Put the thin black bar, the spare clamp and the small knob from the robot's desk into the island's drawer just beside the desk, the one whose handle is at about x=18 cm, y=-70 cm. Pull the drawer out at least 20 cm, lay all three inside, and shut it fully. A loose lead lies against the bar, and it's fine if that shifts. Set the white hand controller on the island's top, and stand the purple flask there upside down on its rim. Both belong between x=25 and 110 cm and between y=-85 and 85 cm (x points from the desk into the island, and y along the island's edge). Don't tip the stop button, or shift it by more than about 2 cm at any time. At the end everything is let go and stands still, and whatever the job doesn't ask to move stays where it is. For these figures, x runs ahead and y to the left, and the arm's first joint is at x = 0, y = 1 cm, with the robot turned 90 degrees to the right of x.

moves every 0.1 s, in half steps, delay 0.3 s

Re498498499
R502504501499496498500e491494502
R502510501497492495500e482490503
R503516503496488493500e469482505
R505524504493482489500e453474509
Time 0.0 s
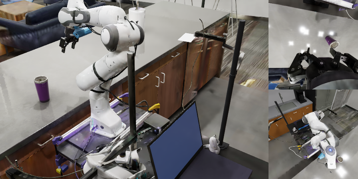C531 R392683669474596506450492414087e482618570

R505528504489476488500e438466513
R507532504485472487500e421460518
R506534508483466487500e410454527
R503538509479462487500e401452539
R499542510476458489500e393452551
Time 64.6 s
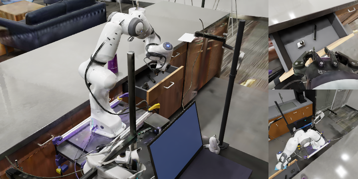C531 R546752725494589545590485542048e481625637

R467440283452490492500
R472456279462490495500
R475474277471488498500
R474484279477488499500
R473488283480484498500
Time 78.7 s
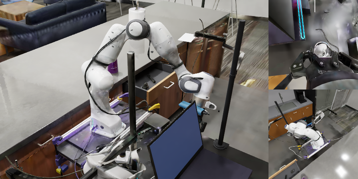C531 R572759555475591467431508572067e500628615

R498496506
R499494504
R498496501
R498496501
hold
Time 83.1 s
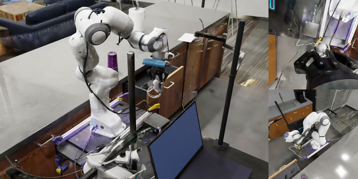C531 R526722634498599486410504543037e445607573

R355494655515476505490
R343494641508476507490e502492530
R338496629502476509490e503488547
R329500610494476507490
R327500596488476507490
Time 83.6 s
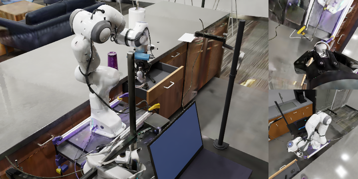C531 R501721663498600493404500529037e445607574

R319498581482476505490
R316494572480476504490
R311494565479478502490
R311496560479478500490
R312498556478478498490
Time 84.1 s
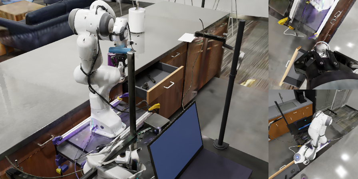C531 R467722678498599484401500513037e445605583

R312502556478478498490
R323504555478478498490
R331506554480480496490
R349516551480484496490
R360522548482486497490
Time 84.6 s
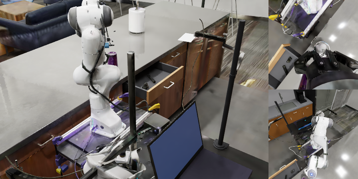C531 R433722686506596472400505497037e442604598

R390540540485490500490
R412556534487492500490
R444562525491496502490
R466562521495498503490
R480548519
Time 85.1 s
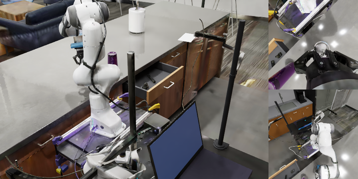C531 R410728692513592464401509486037e437607616

R486536519
R488518519
R489506517506500502490
R489500517506500502490
R491498516506498502490
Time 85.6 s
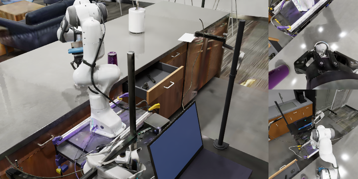C531 R407738692514590459401508485037e434610626

R489498516505498504490
R490498514505498504490
R492498512505498504490
R493500508
R497500503
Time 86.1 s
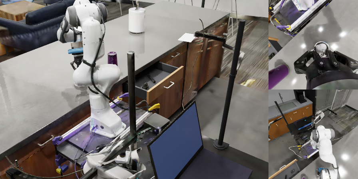C531 R406737693513591460401508485037e434610627

hold
hold
hold
hold
R498482508500500500538
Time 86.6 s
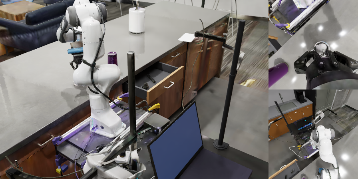C531 R405737694513591462401508485037e434610627

R495462515500500500538
R491424531500500500538
R489390538498500499531
R525378522503518497522
R561380504508534494512
R616424462513558491500
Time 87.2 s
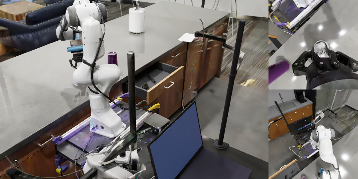C531 R403731699512592463401507485062e435609625

R652464425517574491500
R673500391519584491500
R675520377523588492500
R670528371527590493500
R666528372529590494500
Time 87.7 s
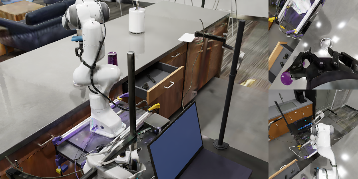C531 R422717699507594467402513516075e439606612

R663526376529590494500
R664526378528590492500
R665526382526590491500
R662528386526588489500e446530379
R659528389524588489500e434530407
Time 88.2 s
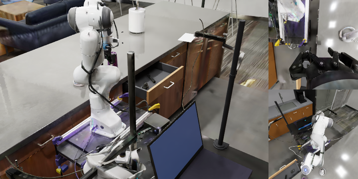C531 R456722680497598480426512567075e442604588

R659530389522590488500
R651530380518590489500
R645530372514592489500
R628532359511590493500
R616532349508590494500
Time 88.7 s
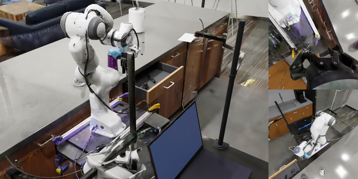C531 R489726661497600495474504596075e435608574

R599530338505590497500e448506520
R587530330502592499500e455502530
R568528322502592499500
R555528316502592499500
R534528312504590501500
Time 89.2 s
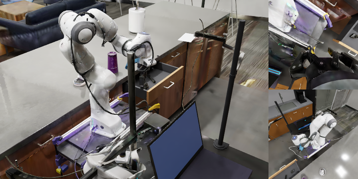C531 R514731633500600500530500595075e426609575

R518528309504590501500
R495526308506592500500
R480524308508592500500
R458520314513592500500e460508544
R442516318513592498500e459510546
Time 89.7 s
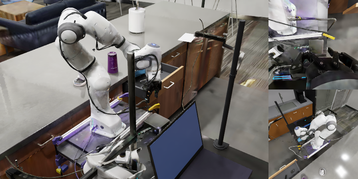C531 R523733597501600502577499564075e420609582

R423512325516590494500
R412510334517590493500
R393508349517590491500
R381506360517592491500
R366510374516590488500e417542548
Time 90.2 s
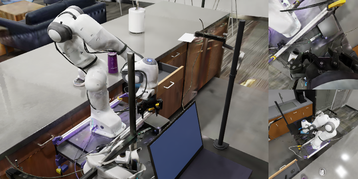C531 R513736560504600508599495512075e413611590

R356514388514590488500e385568534
R355528400515586486500
R359538414516584482500
R367552420516580482500e395582508
R373564422516578482500
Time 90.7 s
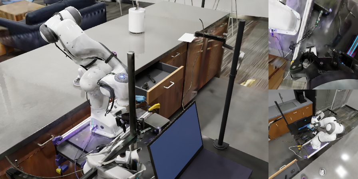C531 R487739531515598509590490457075e403616596

R399574434515562486500
R420580440511548491500
R452576457507528496500
R472568469506514502500
R489548482505506506500
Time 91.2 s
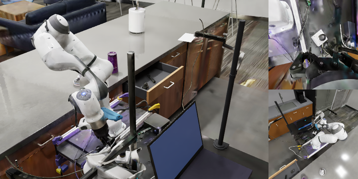C531 R463750516531595506560486421075e390625596

R495530490502502507500
R499520498502502507500
R499514502
R501514504
R501512504
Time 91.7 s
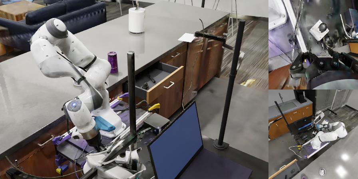C531 R460756512532595506556486418075e390626589

R503510503
R501508502
R500504500
hold
hold
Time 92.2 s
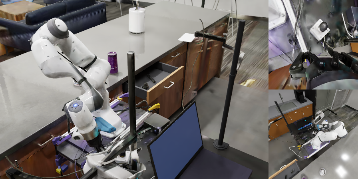C531 R460758512530595507555488417075e391625587

hold
hold
hold
hold
R510516501500500500460
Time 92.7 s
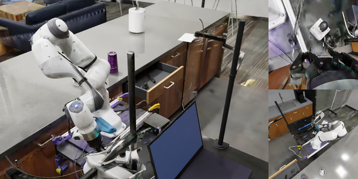C531 R460758512530595507555489417075e392625586

R516534501500500500460
R524552503500500500460
R526564504501500502463
R523564501501500502473
R519560499501500504483
R513552498499500504493e533504426
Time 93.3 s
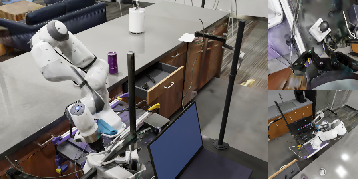C531 R463764513531595506554488417043e393626579

R511544499
R507534498
R504524499
R502514499
R501506498
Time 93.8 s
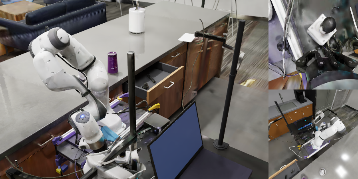C531 R466774513531595507555488417026e396627566

hold
hold
hold
R501500502500500500474
R501500502500500500474
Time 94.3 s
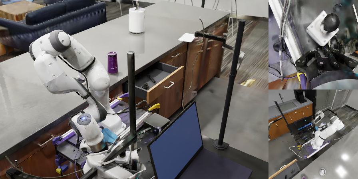C531 R466776513530595506555488417026e398628563

R501500502500500500476
R501500502500500500486
R499500502500500500489
R499500502500500500489
R499500502500500500489
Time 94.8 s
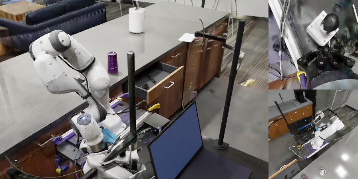C531 R466776512530595506555488417011e397627565

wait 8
R492480500
R484458497
R476426497
R463406504
R477392522501488504490
R493384538501480504490e491470648
R544380570500466506490
R586376590500454508490
